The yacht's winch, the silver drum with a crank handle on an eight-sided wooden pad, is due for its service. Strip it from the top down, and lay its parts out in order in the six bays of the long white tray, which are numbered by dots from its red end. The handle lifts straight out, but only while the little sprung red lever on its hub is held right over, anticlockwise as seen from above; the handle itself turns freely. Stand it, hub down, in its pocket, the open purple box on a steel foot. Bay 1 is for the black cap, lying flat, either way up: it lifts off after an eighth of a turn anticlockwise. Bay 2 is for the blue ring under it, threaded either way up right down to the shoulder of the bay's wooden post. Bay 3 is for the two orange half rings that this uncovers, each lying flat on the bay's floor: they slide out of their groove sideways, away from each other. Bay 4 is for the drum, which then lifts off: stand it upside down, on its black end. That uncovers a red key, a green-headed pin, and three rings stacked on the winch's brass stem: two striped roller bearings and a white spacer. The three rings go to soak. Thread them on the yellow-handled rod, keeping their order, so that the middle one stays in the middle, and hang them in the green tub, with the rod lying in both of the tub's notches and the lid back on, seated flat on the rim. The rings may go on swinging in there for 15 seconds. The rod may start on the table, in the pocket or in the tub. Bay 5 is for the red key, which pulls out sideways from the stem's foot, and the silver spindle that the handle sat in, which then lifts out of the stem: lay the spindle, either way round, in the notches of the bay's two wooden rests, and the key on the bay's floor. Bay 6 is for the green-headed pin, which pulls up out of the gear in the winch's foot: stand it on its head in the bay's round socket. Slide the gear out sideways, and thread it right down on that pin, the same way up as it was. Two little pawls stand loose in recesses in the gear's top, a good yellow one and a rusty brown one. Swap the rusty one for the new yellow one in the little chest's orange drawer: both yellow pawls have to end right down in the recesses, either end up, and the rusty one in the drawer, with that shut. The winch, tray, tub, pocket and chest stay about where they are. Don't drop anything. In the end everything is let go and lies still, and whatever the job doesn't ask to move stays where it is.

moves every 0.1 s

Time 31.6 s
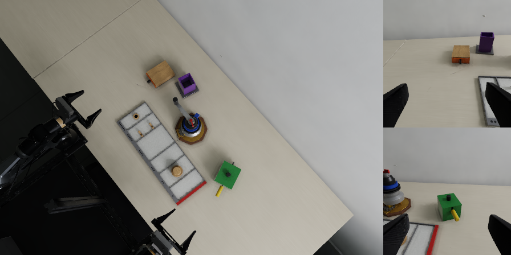C578 R493792226570521568570499428100 L399802343568531566568505427100

R500499514496495504492 L514497499495505502494
R500499528493490509492 L528493497489510504494
R501495539492488510486 L540487496487512504491
R502491543493488509489 L546483497488512503494
R502491537495491507495 L540486498490509502500
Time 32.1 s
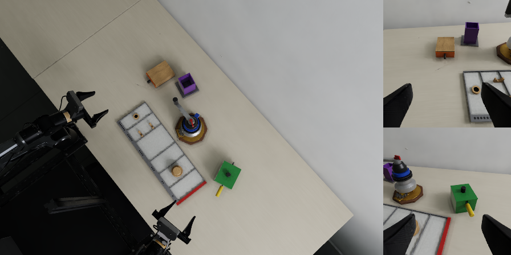C578 R493793238557539573579501438083 L410801341572547550558498418089

R502492537496493507489 L541489497490506503493
R502494539495493507489 L543490497490505505493
R503494541495493507494 L545490497490504506500
R502494543494494507487 L546490497492501506492
R502495544493495506488 L544493497493499508492
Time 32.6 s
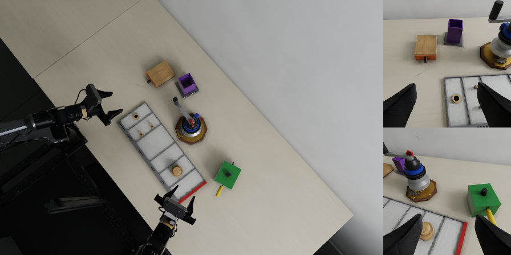C578 R494792254544552573584505446064 L427797340571559538553491416077

R502498543492496506494 L543494498494498509500
R502500542490498505488 L543494498496497509492
R502500541490499505488 L543494497497495508492
R503501539490499504494 L542494497498494507500
R503499540490499503488 L542494498499493507493
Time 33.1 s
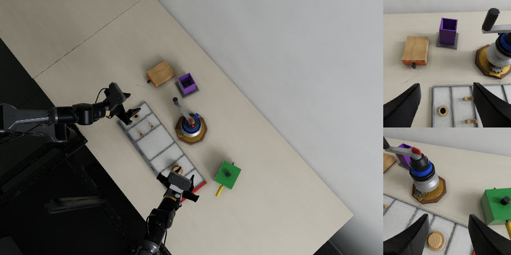C578 R495793271536565567586505449047 L445795339561569538558493419065

R502500541490500503488 L542493497500493506493
R501500540490501503494 L541494497500493506500
R502500539491502502487 L541494497500494505492
R503500538491502501488 L541494497500495505492
R503500536492502501494 L538495496499495505500
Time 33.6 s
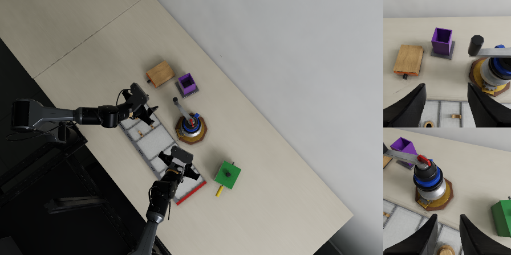C578 R495793289534575557585502448027 L462792338553573543565498424053

R502500525494502500500 L527498496499496504500
R501499512497501500500 L522499496499498503493
R501499504 L519499496499499503493
R502498501 L519499496
R502498501 L517499496499500502500
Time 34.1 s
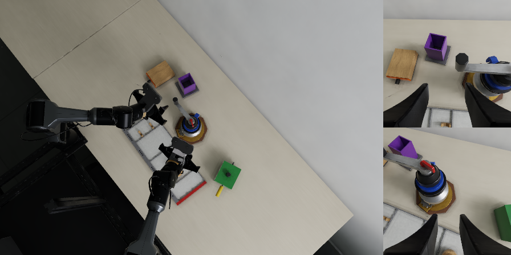C578 R495793293534577554585500447027 L472790337550575544567498426046

R501499501 L514500496
R501499501 L512500496499500502500
L511500496
L510500496
L510500496499500502500
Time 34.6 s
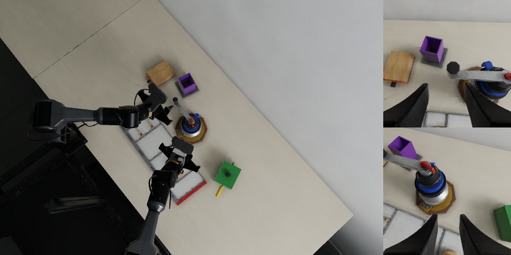C578 R495793293534577554585500447027 L476790337549576543568498427046

L509501496
L506501496
L503502496
L502502496
L502502496
L502502497
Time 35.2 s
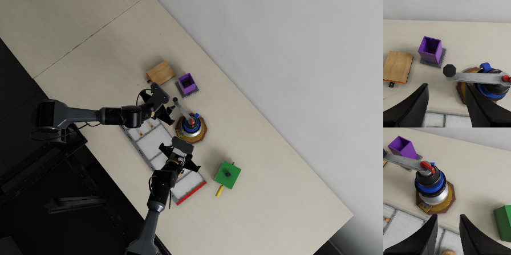C578 R495793293534577554585500447027 L477790337548577543568498427046

L502501497
L501501497
L501501498
hold
hold
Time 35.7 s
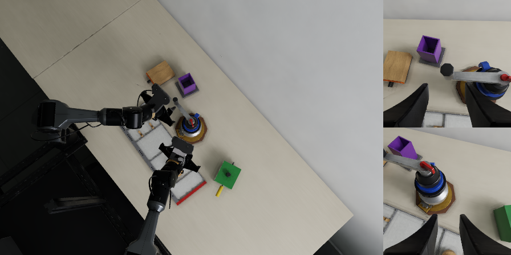C578 R496793293534577554585500447027 L478790336547577542568499427046

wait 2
L506505505500502500500
L510509509500504500500
L513511512501505499500
L511507510500504498500
L509505508500502498500
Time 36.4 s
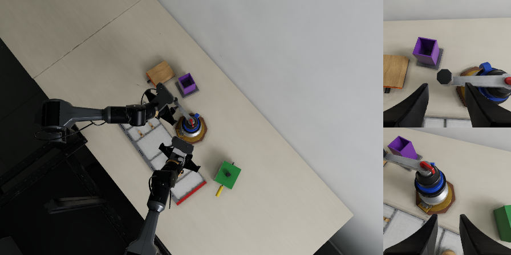C578 R496793293534577554585500447027 L481794338548578540564500423046

L508506507
L508506507
L508505507
L508504507
L508503507
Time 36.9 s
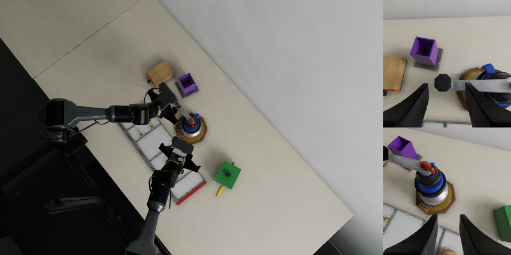C578 R496793293534577554585500447027 L483797339548578540564500423046

L508504508
L506501507
L505499505
L504497504
L503497504
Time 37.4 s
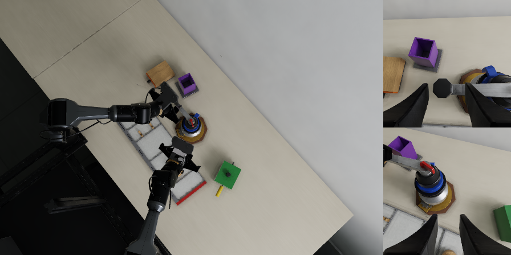C578 R496793293534577554585500447027 L484798340548578540564500423046

L503498504
L503498504
L502498503
L501499502
hold
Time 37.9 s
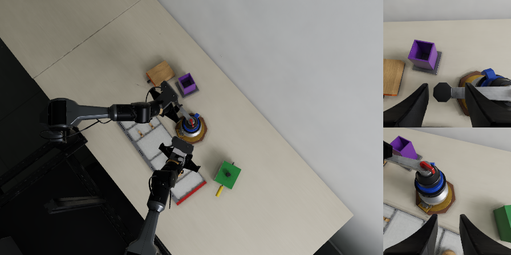C578 R496793293534577554585500447027 L485798341550577540564499423046

hold
L500500500500501500491
L499500500500500500491
L499501500500500500482
L499501500500500500482
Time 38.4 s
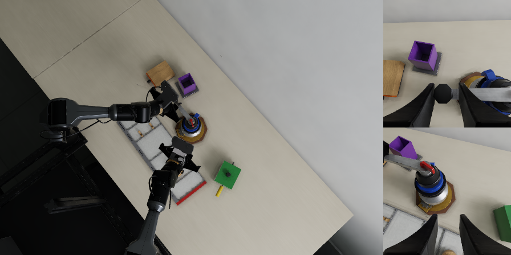C578 R496793293534577554585500447027 L485798341550577540564499423026

L499501500500500500482
L499501499500500500485
L499501499500500500486
L499501499500500500491
L499501499500500500491
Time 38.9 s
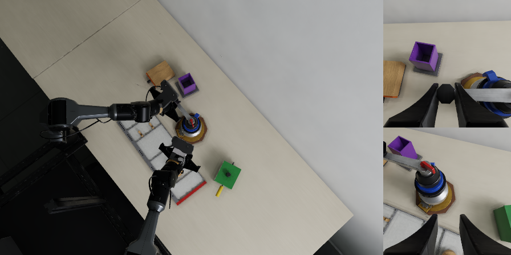C578 R496793293534577554585500447027 L485798342550577540564499423020

L499501499500500500491
hold
hold
hold
R499499509 L505500503500508501490
R498498519 L511499507500516501490
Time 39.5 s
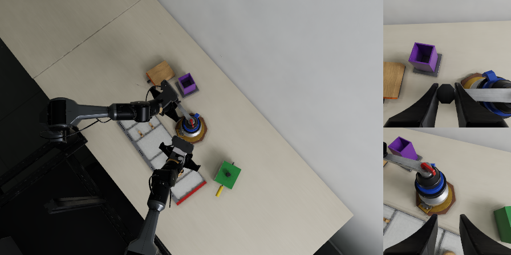C578 R496793295534577554585500447027 L485798342552576539561499421020

R497497525 L517499508501523501490
R496497526 L520499508501525500490
R496497525500500500500 L521498507502526500490
R497497525 L522499506502526501490
R497497525 L522499505502526501490
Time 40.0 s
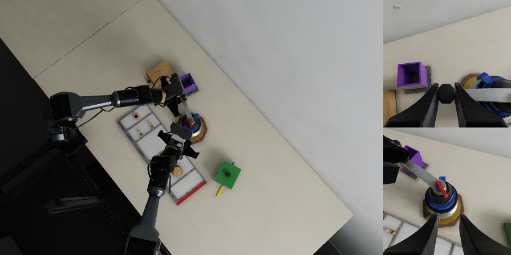C578 R495792306534577554585499447027 L493798345561577519532498405020

R497497524500500500500 L521499503502524500490
R497498516 L515500501501518500490
R498499508 L514500500501517501490
R499500502 L514500501500516501490
L514500500500516501490
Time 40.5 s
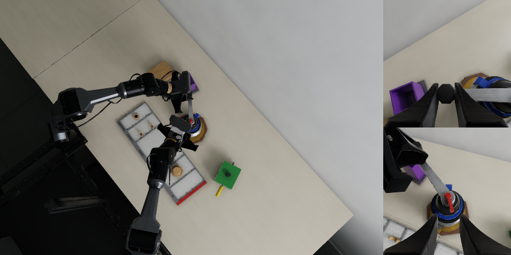C578 R494791312534577554585499448027 L499797346564576504506499400020

L509501499500511501490
L508501498500510500490
L509500499500510500490
L510500499500511501490
L510501498500512501490
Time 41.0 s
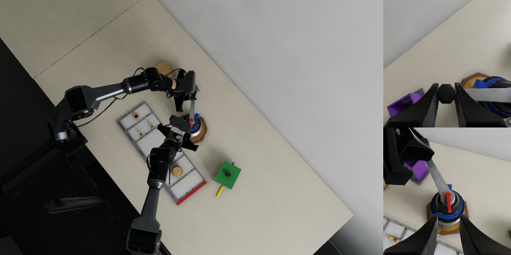C578 R494791312534577554585499448027 L503797346564577495492500400020

L508501498499510500490
L505501499499507500490
L503501499499504500490
L502501500
hold
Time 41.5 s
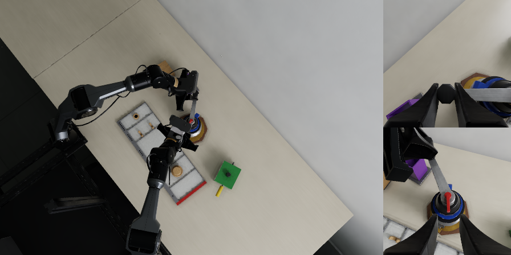C578 R494791312534577554585499448027 L504797346564576491486500401020

hold
hold
hold
hold
hold
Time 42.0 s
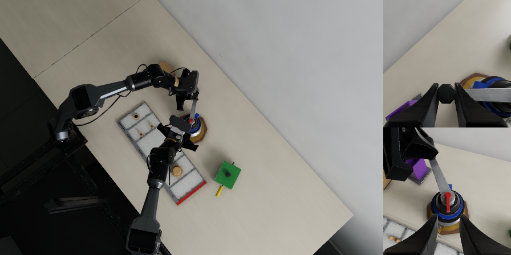C578 R494791312534577554585499448027 L505797346564576489485499401020

hold
R502506504
R504511508501499500500
R506513510
R504508509
R505506508
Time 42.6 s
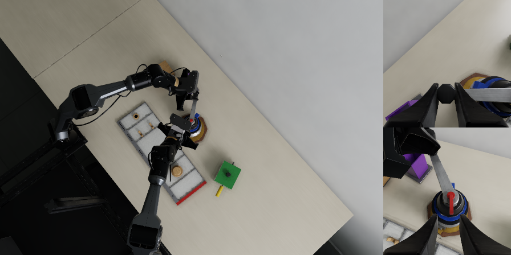C578 R494796314533578554586499448027 L505797346564576489485499401020

R506504507
R507504508
R507505508
R508505508
R507504508
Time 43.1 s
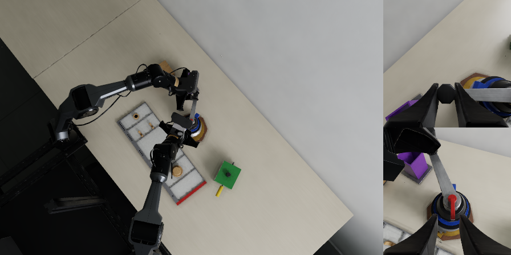C578 R495799316533578554586499448027 L505797346564576489485499401020

R507502507
R506500505
R505498503
R505498503
R505498503
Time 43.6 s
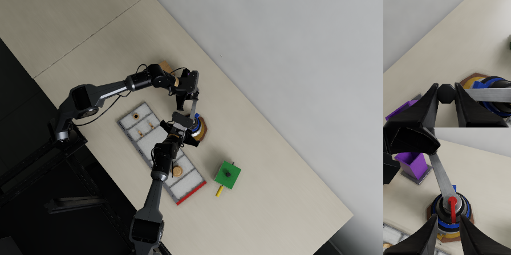C578 R495800317533578554586500448027 L505797346564576489485499401020

R505497503
R504498502
R502499501
hold
hold
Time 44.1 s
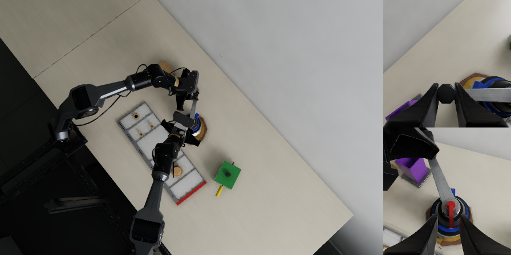C578 R496799317533576555586500449027 L505797346564576489485499401020

hold
R500501499499500500491
R500501499499500500491
R500501499499500500485
R500500499500500500487
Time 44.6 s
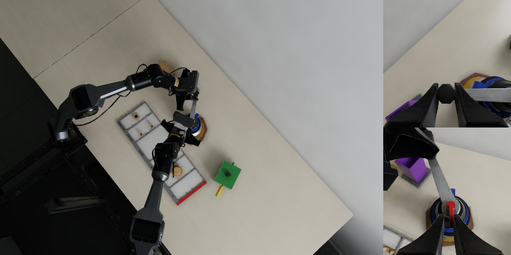C578 R497799317533576555586500448008 L505797346564576489485499401020

R500500499500500500491
R498500500500500501495
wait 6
R500500499500493500496
R501500499500486499496
R502500499500480499496
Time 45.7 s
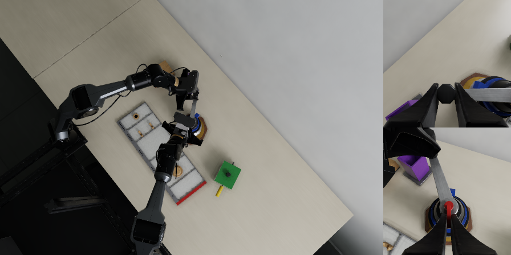C578 R497799317528577557590499456005 L505797346564576489485499401020

R502500499500478499496
R502500499500477499496
R502500499500477499496
R502500499500478498496
R502500499500478499496
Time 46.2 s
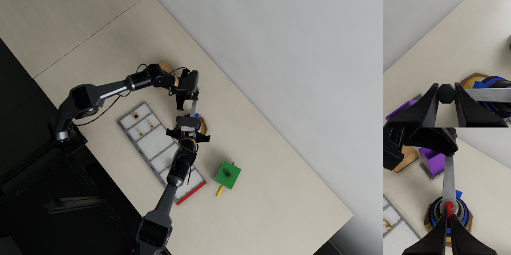C578 R499799317509577564599500486005 L505797346564576489485499401020

R502500499500477499496
R501500500500477499496
R501500500499477498496
R501500500499477498496
R500500500500483499496
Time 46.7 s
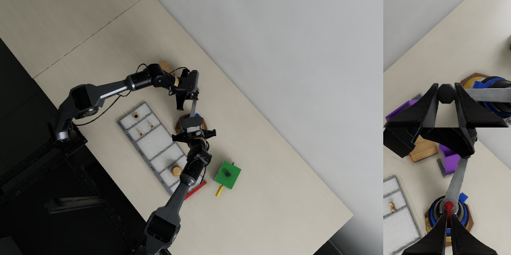C578 R500799316490577564599500515005 L505797346564576489485498401020

R499500500500490499496
R499500499500495499496
R499500499500497499496
R498493499500497498496 L500492500
R498485499500497498496 L500485500
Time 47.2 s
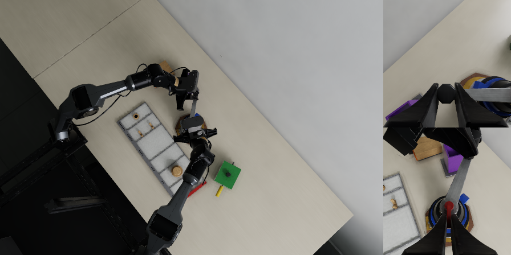C578 R500799316487576563598501519005 L505797346563577489485498401020

R498478499500497498496 L499479499
R499474499500498498496 L499474499
R499480498 L499480499
R499487498 L499486499
R499493497 L499492498
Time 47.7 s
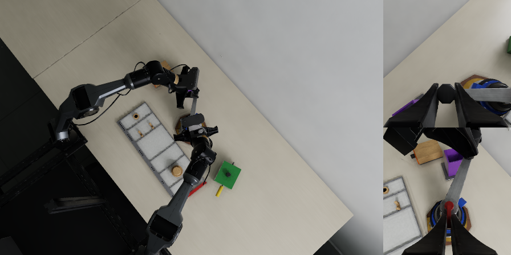C578 R501793317487577563598501519005 L505791346563577490486498401020

R499494497 L499494498
R499495498 L499495498
R499496499 L499495499
R499496499 L499496499
R499497500 L499497499
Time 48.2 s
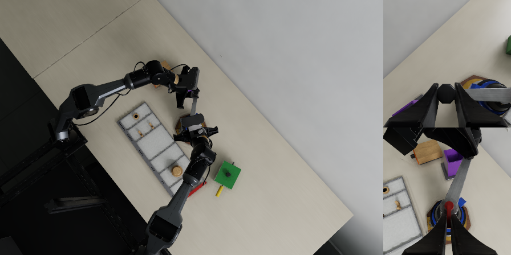C578 R501792316488577563598500519005 L505791346564576489486498401020

L499498500
hold
hold
R500499500501498499524
R499499500501498499524
R501500501500500500516
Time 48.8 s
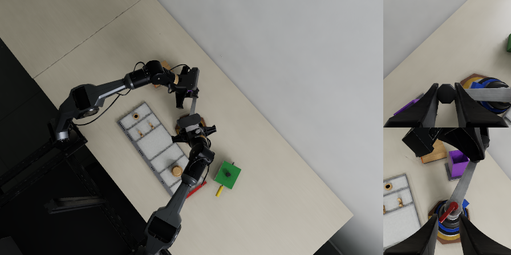C578 R499791316486577563597497525027 L504791346563577490484500401020

R504503502500504502500 L501498499
R505505501500504503500 L501498499
R505506500499504503500 L501497499
R505506500499503502500 L501498499
R506493492499503502500 L501498499
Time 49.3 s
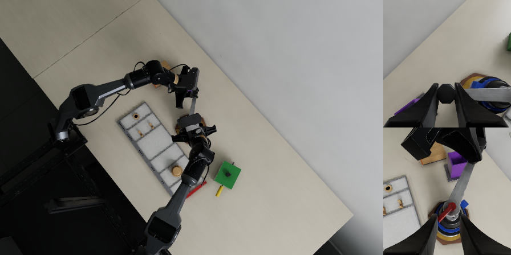C578 R499790316487576563597498523027 L504791346563577490484500401020

R506480484 L501498499
R504474480 L501498499
R499476478500503500500 L501498499
R496483479500507500500
R493497479500514500500 L499491502502501497490
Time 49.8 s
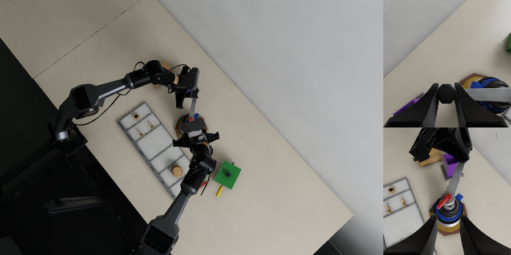C578 R501782309491576564599500514027 L504791346563577489484499401020

R493507482500519500500 L497484505505503494490
R492512485501521500500 L493485512510506493490
R490512487501521500500 L490489518514508493490
R491511487502521500500 L487494523515508494490
R492510488502521499500 L487498523516508494490
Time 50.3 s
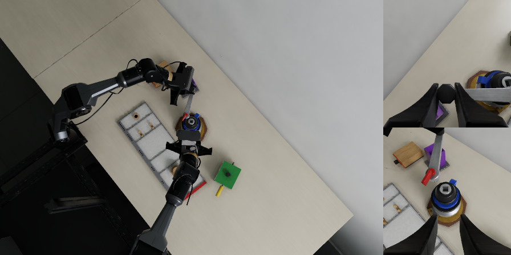C578 R499787302511576564599501483027 L501787350568573493476512404020

R492510488502521499500 L490498520515508494490
R492510487502521499500 L492497516514507494490
R492511486502521499500 L494497514514506494490
R492510487502520499500 L494497513514504494490
R495506491501513499500 L495497513516502495490
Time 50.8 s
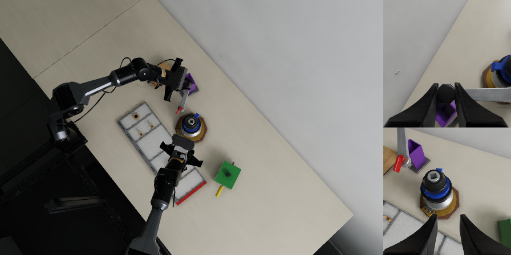C578 R496793297530575558589500454027 L497787355573569499469531410020

R497501496501506499500 L495497514518500496490
R497499498 L496497514520497496490
R497499498 L496497513523496496490
R497499499 L498497510525496494490
R497499499 L499496509525496492490
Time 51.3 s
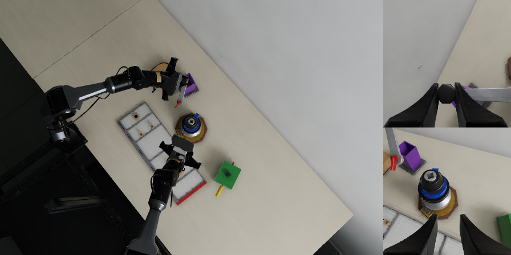C578 R496793296533575558587500450027 L494788360576562521476556421020

R498500499 L500494510524499490490
L501492509523503488490
L503491506521509486490
L504490503520513486490
L504491500516518487490
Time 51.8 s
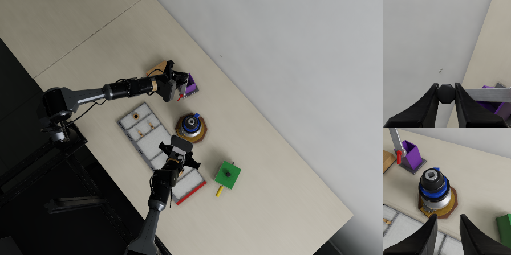C578 R496793296533575558587499451027 L494787363586542530482580442020

L502493498513522489490
L501497498511523493490
L501502497511524496490
L501507498511523498490
L502507499511522500490
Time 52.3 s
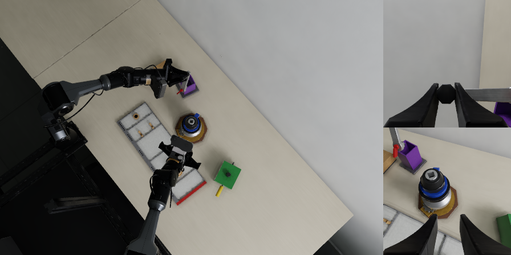C578 R495793296533575558587499451027 L494785363595529508476589463020

L503504500512519499490
L502502500513517498490
L502503501514515497490
L502503502515514496490
L502504503517513495490
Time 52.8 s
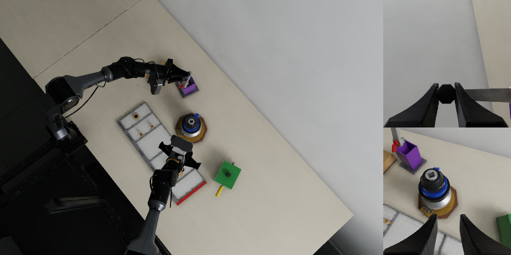C578 R495793296533575558587499451027 L495785363596525491474595484020

L502504503518512494490
L502505503518511493490
L502505503518511493490
L502507503516509493490
L501508504514508493490
